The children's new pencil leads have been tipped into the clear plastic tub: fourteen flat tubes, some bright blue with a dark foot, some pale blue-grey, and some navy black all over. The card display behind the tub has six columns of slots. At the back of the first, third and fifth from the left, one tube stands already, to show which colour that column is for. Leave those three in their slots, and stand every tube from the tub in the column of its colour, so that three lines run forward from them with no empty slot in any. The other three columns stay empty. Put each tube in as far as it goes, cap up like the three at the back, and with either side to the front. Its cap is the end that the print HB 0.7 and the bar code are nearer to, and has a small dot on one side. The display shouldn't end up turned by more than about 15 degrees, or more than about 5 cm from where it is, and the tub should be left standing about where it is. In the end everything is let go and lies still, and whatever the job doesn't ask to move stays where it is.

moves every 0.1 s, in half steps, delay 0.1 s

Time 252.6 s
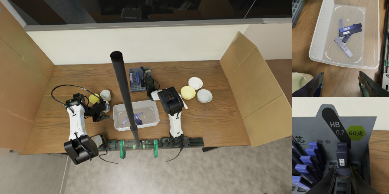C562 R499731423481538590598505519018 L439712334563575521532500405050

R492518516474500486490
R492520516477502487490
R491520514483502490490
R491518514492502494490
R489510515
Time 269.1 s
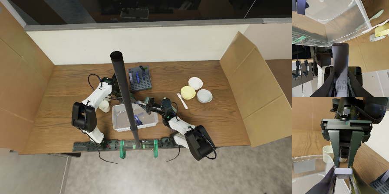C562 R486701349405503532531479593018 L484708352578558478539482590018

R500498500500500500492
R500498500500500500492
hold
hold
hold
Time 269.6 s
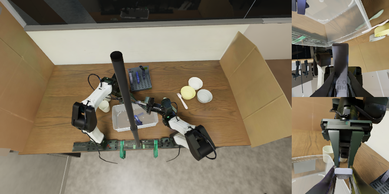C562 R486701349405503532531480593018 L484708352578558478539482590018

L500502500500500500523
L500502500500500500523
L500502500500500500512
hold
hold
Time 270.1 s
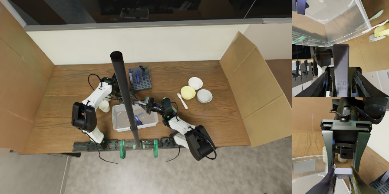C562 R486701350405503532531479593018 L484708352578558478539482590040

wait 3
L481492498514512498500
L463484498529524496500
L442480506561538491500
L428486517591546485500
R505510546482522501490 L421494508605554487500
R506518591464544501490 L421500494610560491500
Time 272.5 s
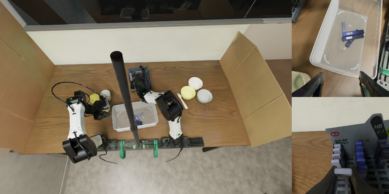C562 R477721413470536588595520524018 L440710336563574521539493408052

R484530515 L494516489509514504500
R486532507 L499514493502508501500
R483534503 L501512494
R482532501 L501512494
R483532499 L501512494495500496500
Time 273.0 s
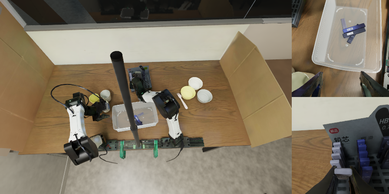C562 R475725415472537588595520522018 L439711335562575522532502405053

R486530498 L500510496
R490530498 L501506498
R493530497
R495532496
R498532495
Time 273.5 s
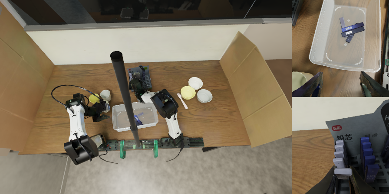C562 R474727414471536589595520523018 L439712334562575521532500405053

R498532495
R498534495
R498534495
R498534495
R501530494
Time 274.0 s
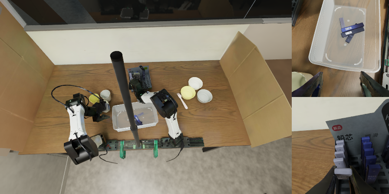C562 R473728414471535589595520522018 L439712334563575521532500405053

R502518496
R503510497
R502508496
R502508496
R501506498
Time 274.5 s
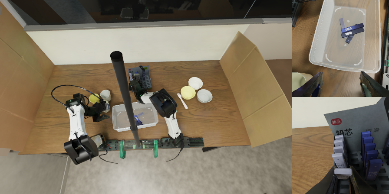C562 R473730414472537589596519522018 L439712334563575521532500405053

hold
hold
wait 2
R501502498
R503506497501500503490
R504506491
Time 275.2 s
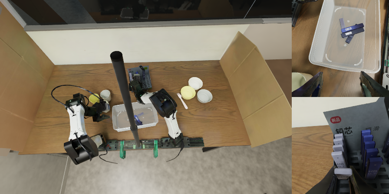C562 R473731414472537589596519522018 L439712334563575521532500405053

R504506486
R503506488
R501502489
R503500497500502496490
R507498503502504492490
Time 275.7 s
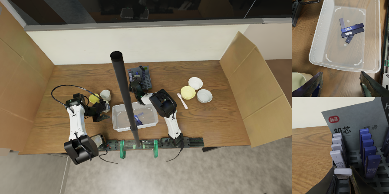C562 R474731413472535589595520522018 L439712334563575521532500405053

R513496506503506488490
R516496508505506485490
R515496507507504481490
R517496506506504478490
R509500504503500484490
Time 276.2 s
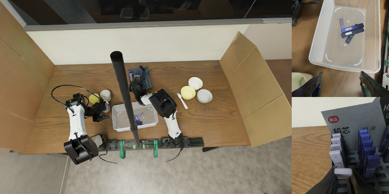C562 R475731413475535590596517521018 L439712334563575521532500405053

R501504503501496489490
R499504502499496493490
R501504503499496493490
R501504503499496493490
R501504503499498493490
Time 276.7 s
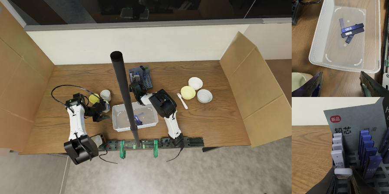C562 R475731413475535590597512522018 L439712334563575521532500405053

R501504503498498495490
hold
hold
hold
hold
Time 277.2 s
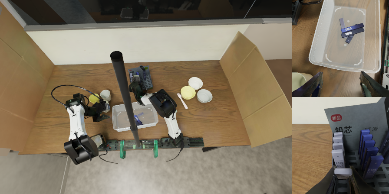C562 R475732412475536590597511522018 L439712334563575521532500405053

hold
hold
hold
R504508502495496496490
R507518503490490493490
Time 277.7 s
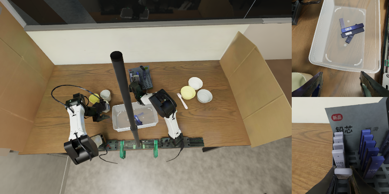C562 R475732413475537590597510523018 L439712334563575521532500405053

R502518505485490489490
R500514509482490487490
R498512510479494484490
R497510512479498484490
R496506514484500486490
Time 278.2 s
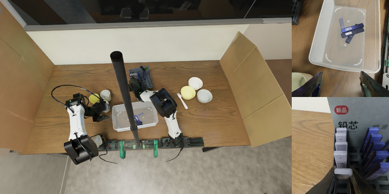C562 R474735413475551583596502527018 L439712334563575521532500405053

R492496518491502491490
R493494519
R495496515504504502490
R496494514505504504490
R498494514505504504490
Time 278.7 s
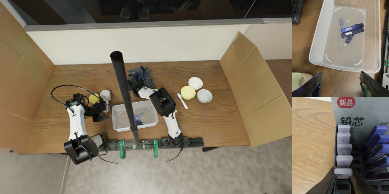C562 R473736414478559578596498528018 L439712334563575521532500405053

R499494513505504504490
R499494511505504504490
R499494511505502504490
R499494511505502504490
R499494511505502504490
R501494507
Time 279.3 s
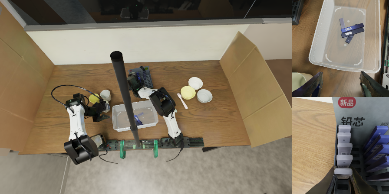C562 R472736415478558579596499528018 L439712334563575521532500405053

R502494505
R502494505
R503494503
R503494503
R503494503
R503496503
R503496503
R502496501
hold
